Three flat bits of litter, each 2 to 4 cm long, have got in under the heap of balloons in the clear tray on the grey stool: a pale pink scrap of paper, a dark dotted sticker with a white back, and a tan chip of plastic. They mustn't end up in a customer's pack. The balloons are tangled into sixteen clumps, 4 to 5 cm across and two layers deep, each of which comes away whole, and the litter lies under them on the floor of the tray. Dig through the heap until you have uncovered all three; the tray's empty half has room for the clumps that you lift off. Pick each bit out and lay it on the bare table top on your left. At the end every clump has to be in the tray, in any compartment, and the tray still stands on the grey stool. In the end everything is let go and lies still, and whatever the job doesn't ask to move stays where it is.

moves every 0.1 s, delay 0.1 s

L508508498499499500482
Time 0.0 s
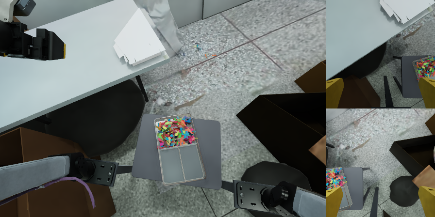C566 R593564293508588547599497488093 L419566316506589545599501484093

L516517495497498500482
L525526492496497500491
L529525490498495500500
L525518492500493500500
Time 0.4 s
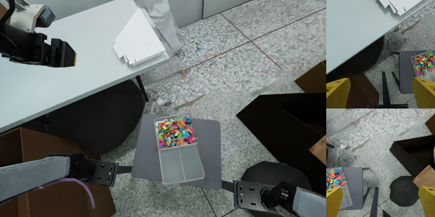C566 R593564293508588547599497488093 L427576313507593537598500482075

L524517493501492499500
L523519494501491499500
L526524493500491499500
L518514496501492499500
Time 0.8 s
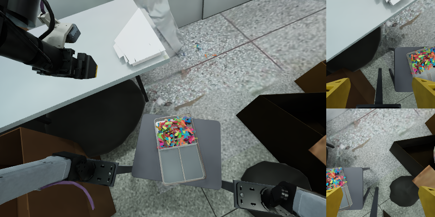C566 R593564293508588547599497488093 L436584310505594533599500485075

L518514497501491499500
L520516496501491499500
L527525492499492500500
L519518495499493500500
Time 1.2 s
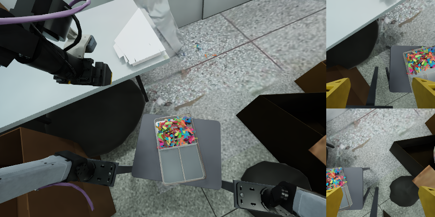C566 R593564293508588547599497488093 L444591308504595530599499488075

L518519497499492500500
L520523498498492500500
L527531494496493500500
L520524496497493500500
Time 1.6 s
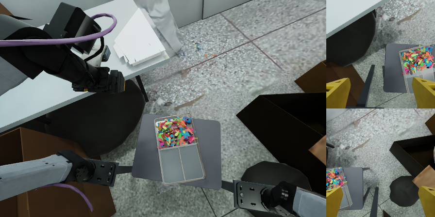C566 R593564293508588547599497488093 L451598306504596527600499491075

L520523497498492500500
L522524496498492500500
L528531493497493501500
L519524495497494501500
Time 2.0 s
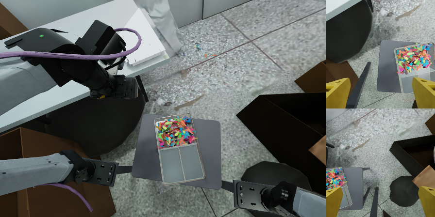C566 R593564293508588547599497488093 L459606304503597524600498495075

L519524496498493501500
L521524495498492500500
L528531492496493501500
L519525493496494501500
